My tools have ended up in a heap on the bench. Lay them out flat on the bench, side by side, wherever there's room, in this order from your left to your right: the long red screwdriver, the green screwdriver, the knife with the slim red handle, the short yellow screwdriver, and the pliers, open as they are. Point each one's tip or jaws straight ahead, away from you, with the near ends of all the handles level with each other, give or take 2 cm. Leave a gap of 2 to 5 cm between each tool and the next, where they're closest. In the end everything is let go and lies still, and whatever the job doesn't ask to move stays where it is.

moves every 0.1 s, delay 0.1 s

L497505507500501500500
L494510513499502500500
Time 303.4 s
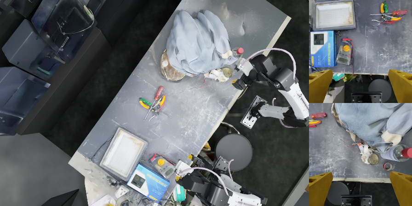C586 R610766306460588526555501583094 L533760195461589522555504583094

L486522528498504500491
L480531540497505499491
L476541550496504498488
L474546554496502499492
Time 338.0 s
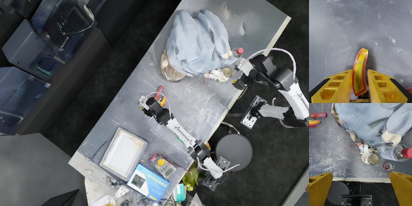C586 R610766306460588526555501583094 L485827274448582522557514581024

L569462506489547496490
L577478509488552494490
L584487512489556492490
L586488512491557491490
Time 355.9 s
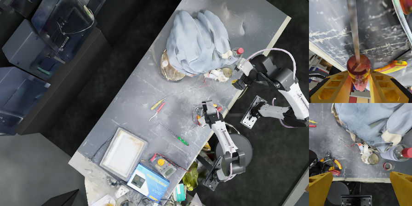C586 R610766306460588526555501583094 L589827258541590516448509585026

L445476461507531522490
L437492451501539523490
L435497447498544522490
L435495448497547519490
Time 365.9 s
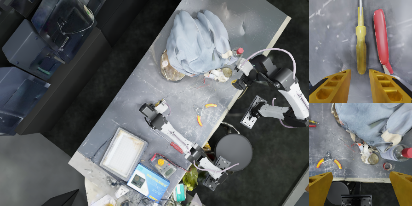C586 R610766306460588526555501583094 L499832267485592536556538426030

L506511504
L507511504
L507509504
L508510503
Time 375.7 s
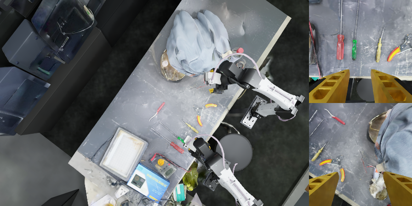C586 R575780297447585499498500600072 L551794216472595517555501583035

R437542468498464504493 L466426464506505509500
R435535469498466507489 L469430466505505509500
R433530470498466510492 L470435468503506509500
R433528469498467511490 L476450477502506507500
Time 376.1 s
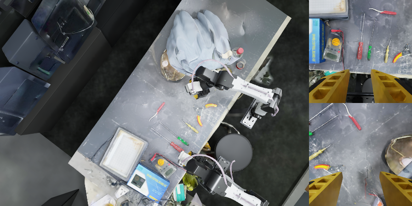C586 R555797290451584479464502593059 L539772201465592518551502586035

R433530469498468512493 L481461484502507506500
R434534469498469512491 L491476493502507504500
R437537469497471512493 L496485499503506503500
R446544471497475509493 L500491503503505502500
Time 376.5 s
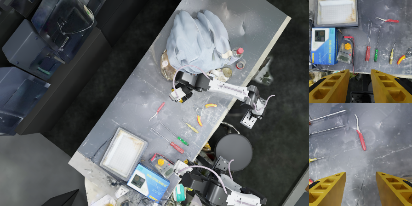C586 R532809283452580463437498578047 L533762194461590518552505585035

R456551472496479507500 L501492503503504501500
R472548476496485504500 L501492502503503501500
R484543481496491501500 L500492502503503501500
R490528487497495502500 L500492502503503501500
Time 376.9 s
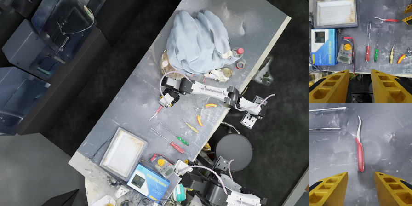C586 R519827277457577453424497565042 L533762195461590519554505584035

R491518490497496502500 L500492502503502501500
R496511491497497501500 L500492502503502501500
R498511491497497500500 L500492502503502501500
R499508491497497500500 L500492502503502501500
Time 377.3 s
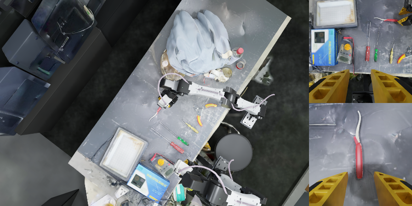C586 R517832277456576452423496564042 L533762195461590519554505584035

R499508491497497500500 L500492502503502501500
R499508492497497500500 L500492502503502501500
R499508492497497500500 L500493502503502501500
R499508492497498500500 L501496501
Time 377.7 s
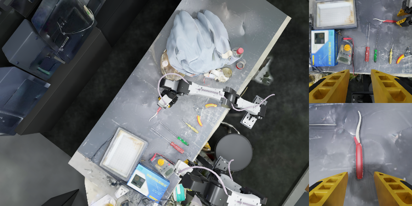C586 R517832277456576452423496564042 L533761195461590521555504584035

R499507492497498500500 L501498501
R499507492497498500500
R500508492497498499500
R500508492497498499500
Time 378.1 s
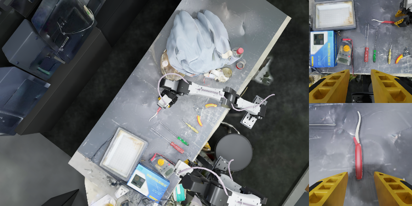C586 R516832277456576452423495564042 L533760195461589522555503583035

R500508492497498499500
R500508492497498499500
R500508492497498499500
R500506493498498500500
R499502495
R499499498
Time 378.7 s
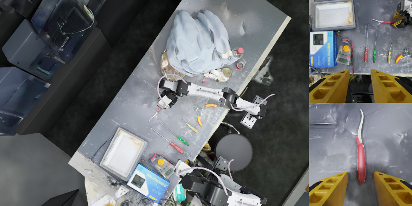C586 R517834275457576450422498563042 L533760195461589522556503583035

hold
hold
hold
hold
hold
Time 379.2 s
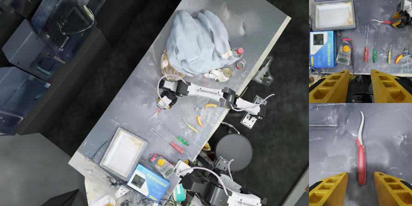C586 R516834275457575450422497563042 L533760195461589522556503583035

hold
R498504497
R495507494502499501500
R494510493
R496514492
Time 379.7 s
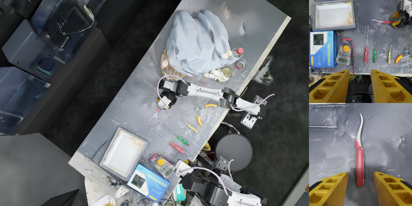C586 R515834274456574450422495562042 L533760195461589522556503583035

R497515496
R498513499
R499509501
R499506502
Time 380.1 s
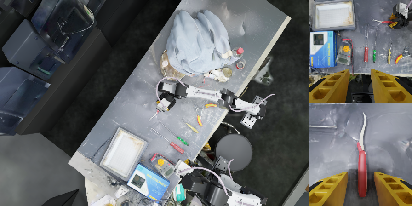C586 R514837272456574449421495561042 L533760195461589522556503583035

R500505502
R500505502
R500505502
R500505502
R500505501
R500505501
R500505502
R500505502
R500505502
R500505501
R500505502
R500505502
R500505502
R500504501
R500504502
R500504502
R500504502
R500504502
R500504502
R499504501
R500503501
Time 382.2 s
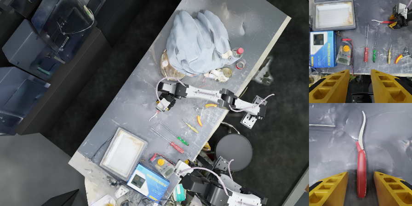C586 R514837272456575450421495561042 L533760195461589522556503583035

R499502501
R499502500
R499502500501501500460
R499502501501501500460
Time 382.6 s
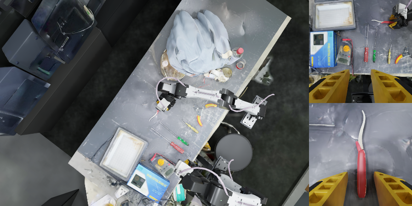C586 R514837272456575450421495561030 L533760195461589522556503583035

R501502501501501499482
R502502500500500499488
R502502500500500499488
R502502500500500499488
R501497501
R501491501501500501490
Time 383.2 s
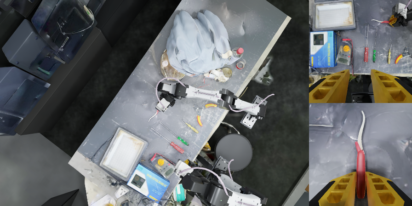C586 R513837272456575451421494561014 L533760195461589522556503583035

R499480501501500503490
R497470502502500506490
R501455496502506504490
R505439491503512502490
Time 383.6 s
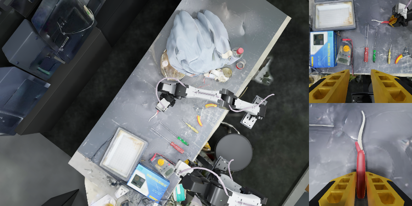C586 R514837272456575451421494562014 L533760195461589522556503583035

R517439478504524493490
R524444469505534487490
R533458464505544483490
R537472465506550482490
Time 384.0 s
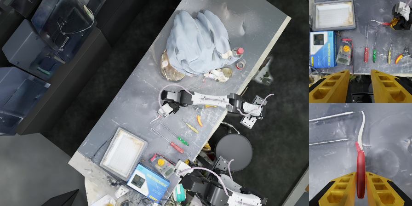C586 R521827262457583463435500576014 L533760195461589522556503583035

R539480470507554485490
R539480475509557490490
R539477477510557498490
R538474477511557505490
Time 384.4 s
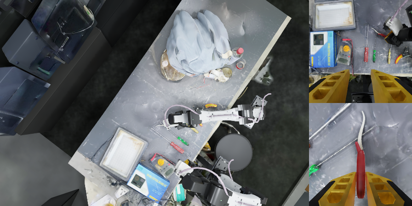C586 R534827244465593489475502597014 L533760195461589522556503583035

R538474477511555512490
R536475477510554519490
R534479479508550526490
R531480481506547531490
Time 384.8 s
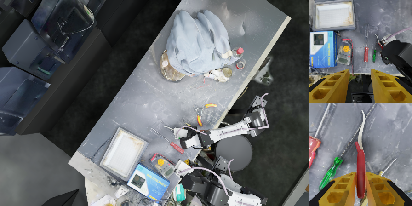C586 R548827228463591518520489597014 L533760195461589522556503583035

R523489490504539530490
R515497497502531528490
R506501506501522522490
R501503512501515515490
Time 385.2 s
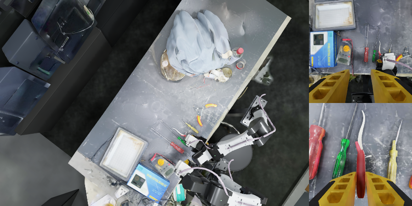C586 R557832217452581535550493586014 L533760195461589522556503583035

R498502513502510510490
R499504512503507506490
R499506512503505504490
R500507512504504503490
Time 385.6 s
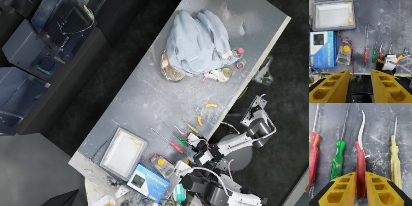C586 R556835218448577538558499581014 L533760195461589522556503583035

R500504511504503502490
R500500511504503502490
R499497510504502503490
R499497510503502503490
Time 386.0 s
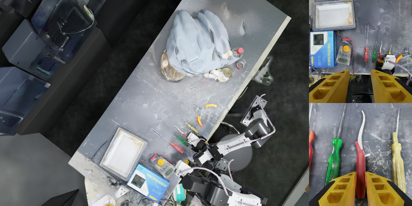C586 R556837218448577538559499581014 L533760195461589522556503583035

R500497510504502502490
R500497510504502502490
R500496510504502502490
R500497510504502502490
R500497510504502502490
R500497510504502502490
R500497510504502502490
R500497510504502502490
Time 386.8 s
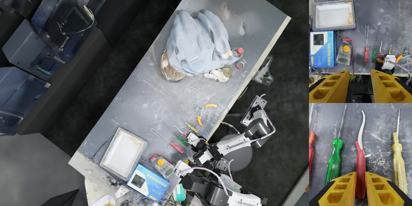C586 R556837218448576538559499581014 L533760195461589522556503583035

R500497508503502501490
R500496505
R500496503
R500497502
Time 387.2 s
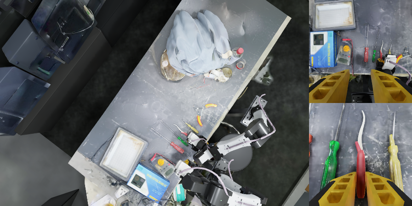C586 R556837219448575541559498580014 L533760195461589522556503583035

R500497502
R500497502
R500497502
R500497501
R500497501
R500497501
R500497501
R500497501
R500497501
R499497500
R499497500
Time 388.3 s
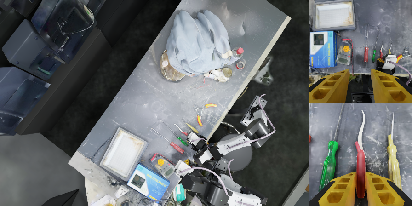C586 R556837220448575541560497580014 L533760195461589523556503583035

R499497500
R499497500499500501520
R499497500499500501520
R499497500500500501515
R499497500
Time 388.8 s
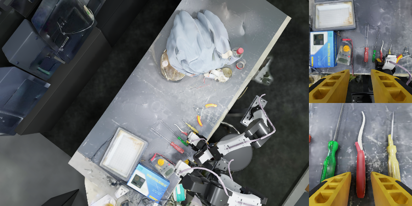C586 R556837220448575542560497580032 L533760195461589523556503583035

R499497500
R499497499
R498489499498500503500
R497481498496500504500
R495460497493500509500
R493439495490500513500
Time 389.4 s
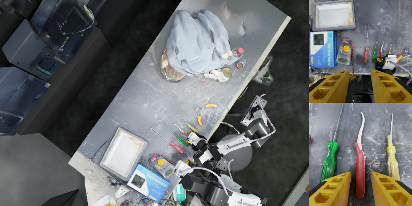C586 R556836220447574542560497580032 L533760195461589523556503583035

R497423503490500514500
R503419511492500511500
R506436516495500507500
R505453516497499504500
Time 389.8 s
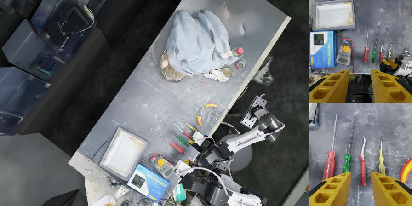C586 R556815221439570537560511579032 L533760195461589523556503583035

R502473509498499502500
R500484503
R499488499498498501500
R498488499498498501500
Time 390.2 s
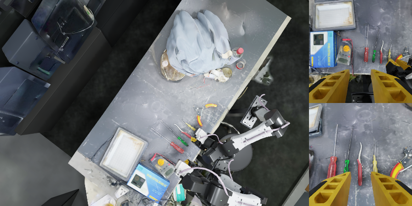C586 R558809225439570537561511579032 L533760195461589523556503583035

R498487499497498502500
R498487499497498502500
R498487499497498502500
R498487499497498502500
R498487499497498502500
R498487499497498502500
